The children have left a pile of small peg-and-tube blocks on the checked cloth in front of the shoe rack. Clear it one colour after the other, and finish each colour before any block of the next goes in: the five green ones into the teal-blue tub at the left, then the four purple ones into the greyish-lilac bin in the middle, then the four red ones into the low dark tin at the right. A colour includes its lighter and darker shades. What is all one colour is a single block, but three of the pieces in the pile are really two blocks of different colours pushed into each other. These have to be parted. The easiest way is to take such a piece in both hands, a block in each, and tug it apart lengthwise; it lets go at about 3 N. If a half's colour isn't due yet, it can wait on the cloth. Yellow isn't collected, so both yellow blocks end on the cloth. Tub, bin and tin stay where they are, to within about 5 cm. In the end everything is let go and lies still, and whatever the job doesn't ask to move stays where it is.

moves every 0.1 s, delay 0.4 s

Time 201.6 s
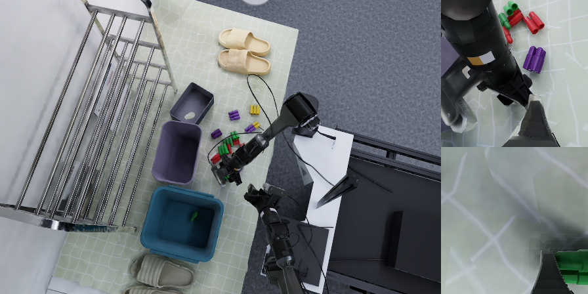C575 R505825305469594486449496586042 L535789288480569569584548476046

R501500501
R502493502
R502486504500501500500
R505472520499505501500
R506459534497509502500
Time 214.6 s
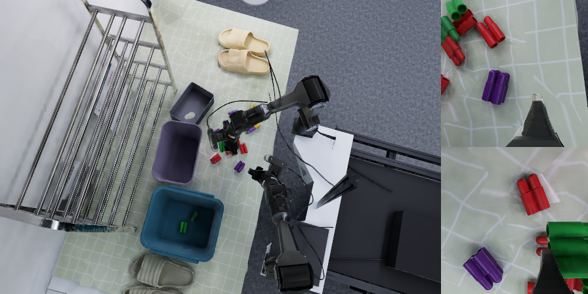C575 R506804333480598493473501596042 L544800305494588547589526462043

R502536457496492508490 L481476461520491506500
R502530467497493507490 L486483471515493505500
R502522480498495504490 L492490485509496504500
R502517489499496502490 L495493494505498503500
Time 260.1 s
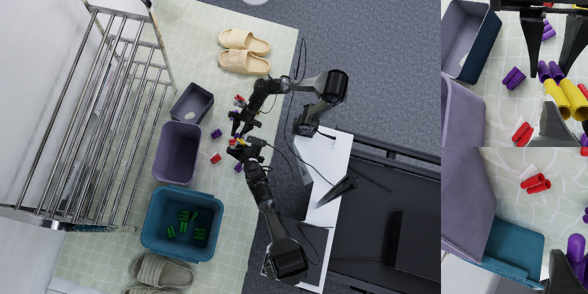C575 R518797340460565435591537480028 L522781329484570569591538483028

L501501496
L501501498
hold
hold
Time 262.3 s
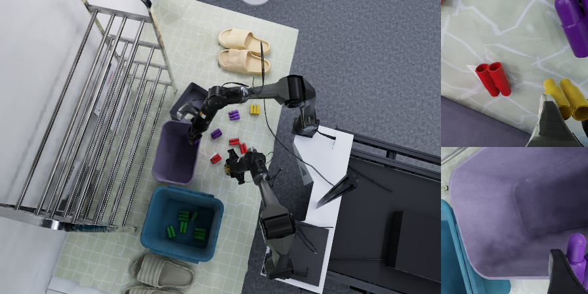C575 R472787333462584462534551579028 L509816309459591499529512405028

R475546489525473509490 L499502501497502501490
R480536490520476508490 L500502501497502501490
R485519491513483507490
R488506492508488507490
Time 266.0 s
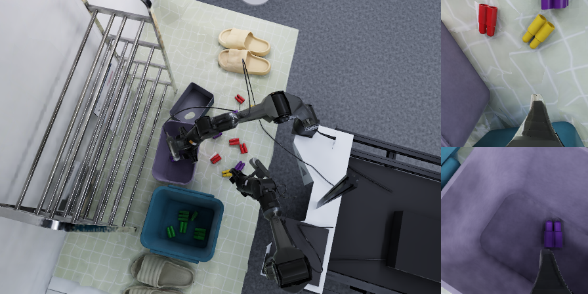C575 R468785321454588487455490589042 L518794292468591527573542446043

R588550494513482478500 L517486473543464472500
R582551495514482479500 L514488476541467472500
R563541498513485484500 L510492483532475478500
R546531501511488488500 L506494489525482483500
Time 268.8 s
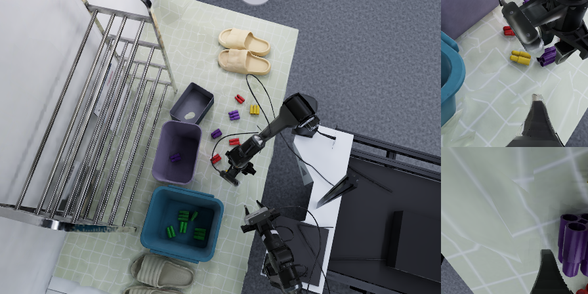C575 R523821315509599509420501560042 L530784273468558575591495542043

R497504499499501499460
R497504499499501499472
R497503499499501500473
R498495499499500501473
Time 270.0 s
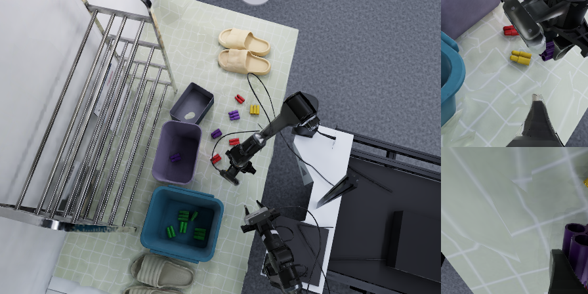C575 R523817315506600506420501560028 L530784273468558575591495542043

R501493500
R501493500
R501493500
R501494500
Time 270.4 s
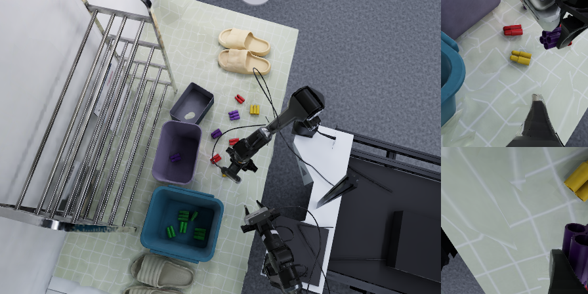C575 R522810315500600502420498560028 L530784273468558575591495542043

R501496500
hold
hold
hold
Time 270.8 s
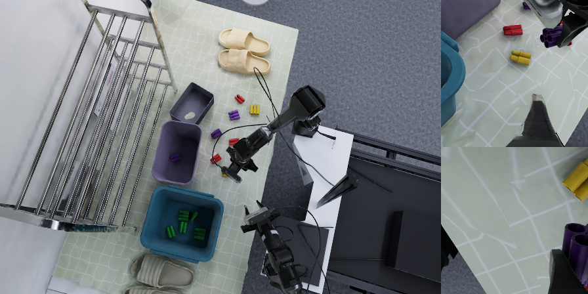C575 R522809315499600502420498560028 L530784273468558575591495542043

hold
R493495499498503502490
R486490499496505504490
R469477500493512510490
R455466501490518515490
R441455506488525518490
R433449510488528521490
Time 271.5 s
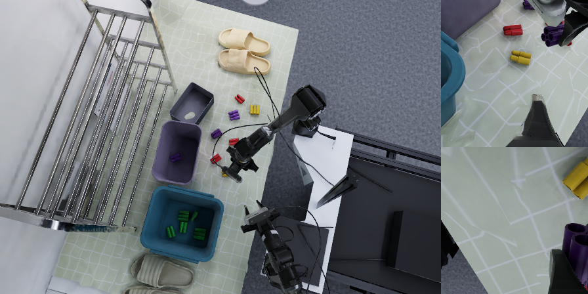C575 R522808315498600502420497559028 L530784273468558575591495542043

R428449514488531520490
R427451517488533519490
R426465517487535515490
R425477517487536512490
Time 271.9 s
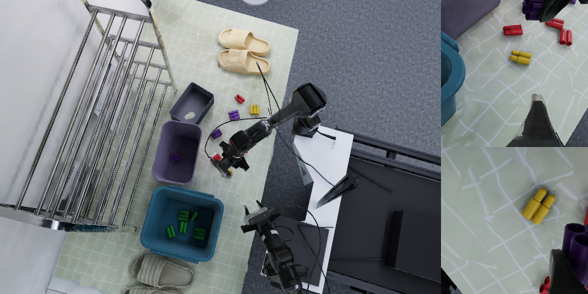C575 R509797315483598494432493573028 L530784273468558575591495542043

R428503516487535506490
R431524515488534502490
R443550514490530496490
R452566513493526493490
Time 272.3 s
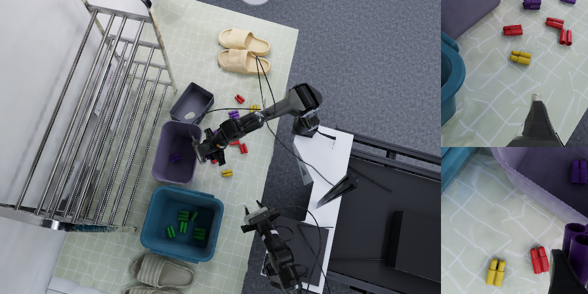C575 R486782319461592492463492593028 L530784273468558575591495542043

R465572513495520492490
R474571512497517492490
R482558511498513494490
R486546509499510495490
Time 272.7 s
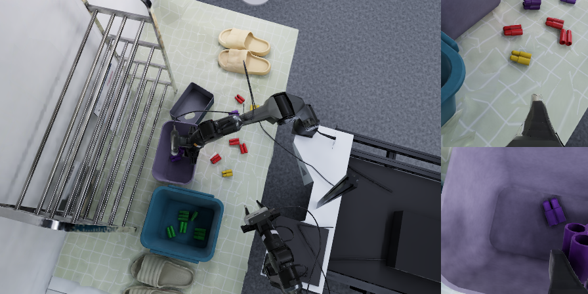C575 R466790323459591497498502600028 L530784273468558575591495542043

R489530508499507498490
R491520506500505499490
R493510506500503500490
R494505505
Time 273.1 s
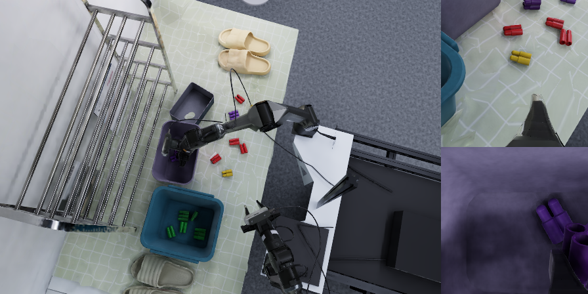C575 R460812326469595502515503599028 L530784273468558575591495542043

R496503505
R496503505
R496503505
R496503505
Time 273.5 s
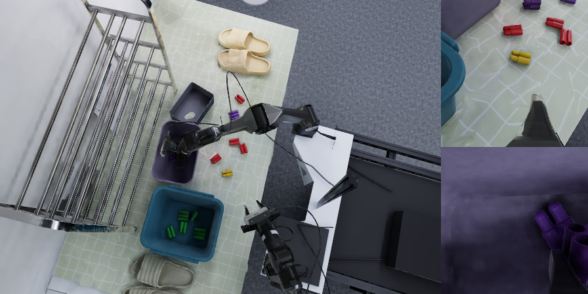C575 R459818326472596503518502598028 L530784273468558575591495542043

R497503504
R498502503
R498501501
hold
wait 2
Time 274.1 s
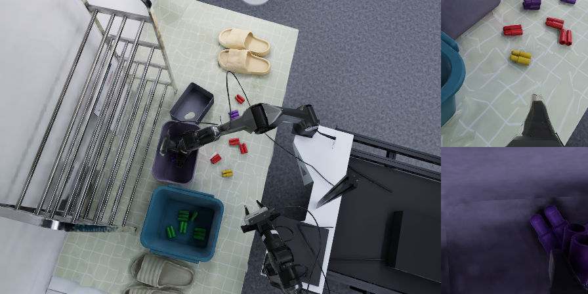C575 R458819328472596504520502598028 L530784273468558575591495542043

hold
hold
R500500500500500500516
R500500500500500500516
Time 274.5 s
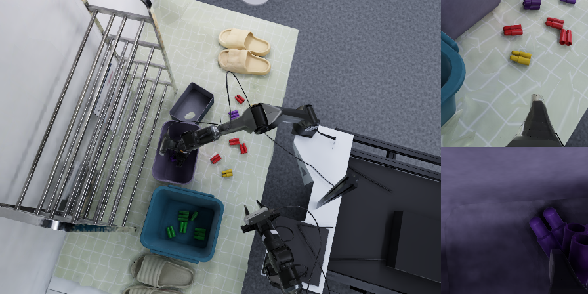C575 R458819328471596503520502598028 L530784273468558575591495542043

R500500501500500500513
R500499500
R501493500
R503487500
R507469503500498501500
R512453506501496502500
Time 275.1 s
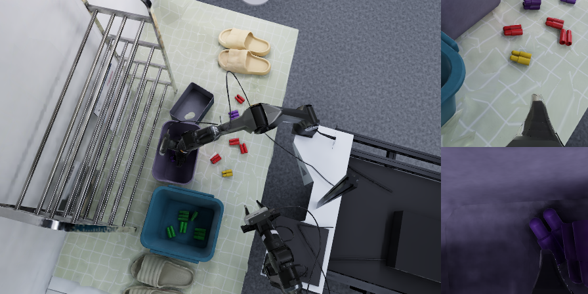C575 R458819328471596503520503598042 L530784273468558575591495542043

R521434513501492505500
R530427519502488506500
R544435529503485503500
R553446536504484501500
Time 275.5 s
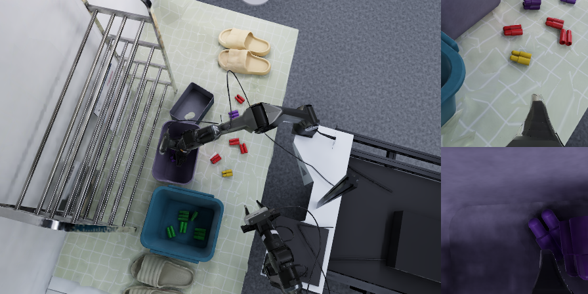C575 R458815328470595503519503598042 L530784273468558575591495542043

R562469543506484496500
R567485548506484493500
R569507550506486489515
R569521551506488486515
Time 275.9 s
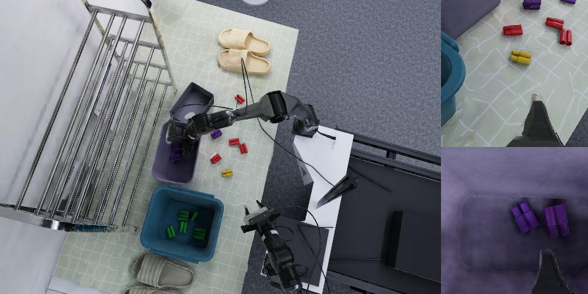C575 R466791335462593501507502600042 L530784273468558575591495542043

R567536548505489483508
R565544545504490481500
R560546538503490480500
R556545532502490480500
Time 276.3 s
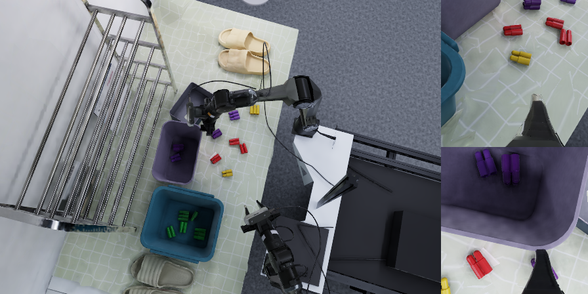C575 R486785352468595502492495600053 L530784273468558575591495542043

R543535521501492484500
R533525514500494488500
R520514505499496493500
R512507501499498496500
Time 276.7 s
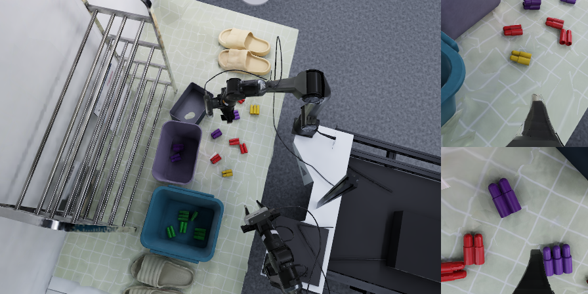C575 R506799368488599505481492598057 L530784273468558575591495542043

R508504499
R506503498
R506503498
R506502498
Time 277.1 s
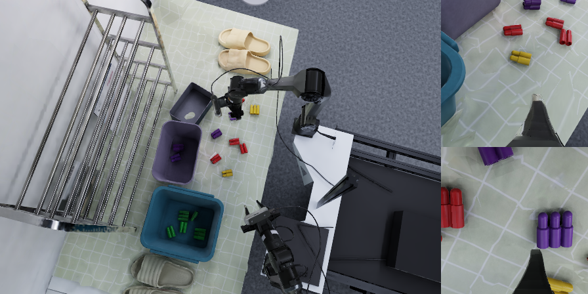C575 R515806373499600505474494597057 L530784273468558575591495542043

R505502498
R503500498
R502500499
hold
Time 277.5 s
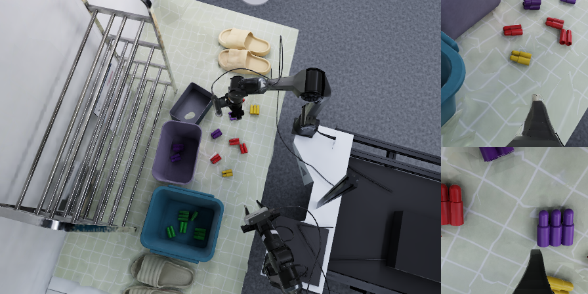C575 R516806373499600505474495596057 L530784273468558575591495542043

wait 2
R496507500500500499500
R491515502500499498500
R494532502500499494500
R496546502500499491500
R498548502500499492500
R501545502500499494500
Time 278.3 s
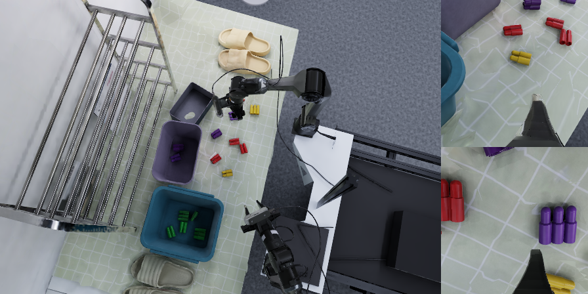C575 R516807373501600505473495596057 L530784273468558575591495542043

R501532502
R500522502
R499512502
R499507502
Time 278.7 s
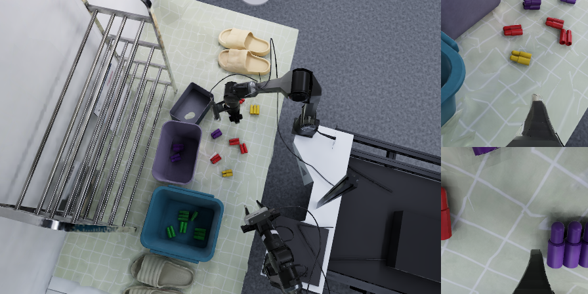C575 R516820373510599504473499596057 L530784273468558575591495542043

R499505502501499500460
R500505502501499500460
R500505502501499500460
R500504502500500500460
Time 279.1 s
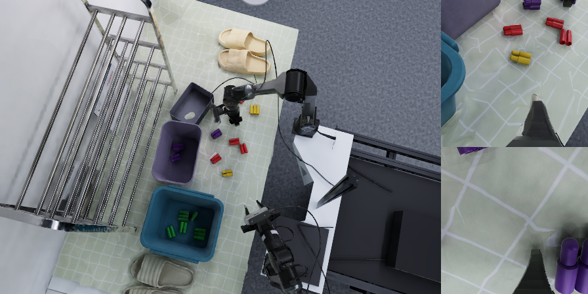C575 R516826373511599504472499596057 L530784273468558575591495542043

R501496502500500500460
R502488502
R501472502501500501490
R500456501501500503490
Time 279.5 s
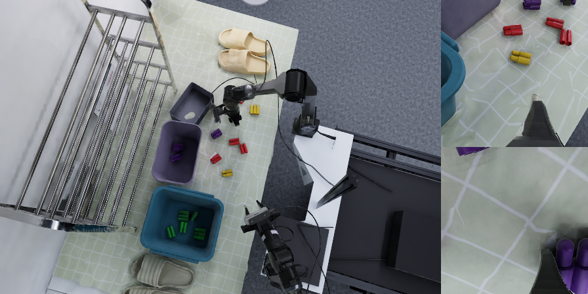C575 R516826373510599504472499596043 L530784273468558575591495542043

R498451499501500505490
R498455499501500506490
R499470498500500504490
R499482498
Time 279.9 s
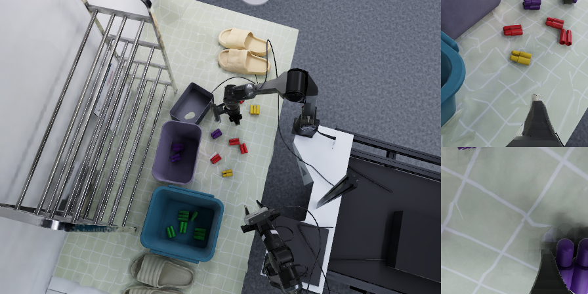C575 R517823374510599504472499596043 L530784273468558575591495542043

R499488498
R499490498
R499490498
R498490498
